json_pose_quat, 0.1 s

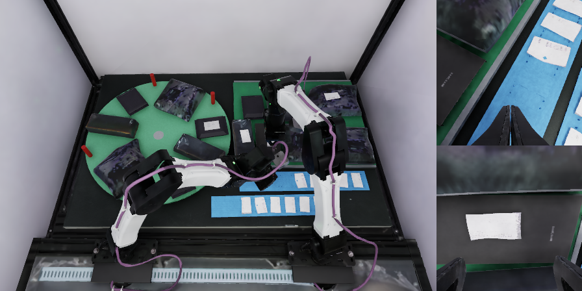R 399 -176 79, -3 -2 -100, -100 -2 3, 69. L 255 -169 67, 34 -61 -71, -88 -48 0, 0. Camera -166 -7 965, 51 2 -86, 2 -100 -2
{"right": {"position": [0.399, -0.176, 0.079], "rotation": [0.016, 0.715, -0.699, -0.005], "gripper": 0.069}, "left": {"position": [0.255, -0.169, 0.067], "rotation": [0.192, 0.796, -0.471, 0.327], "gripper": 0.000}}

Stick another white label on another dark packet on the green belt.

{"right": {"position": [0.374, -0.195, 0.120], "rotation": [0.004, 0.715, -0.699, 0.000], "gripper": 0.068}, "left": {"position": [0.254, -0.167, 0.062], "rotation": [0.188, 0.799, -0.473, 0.321]}}
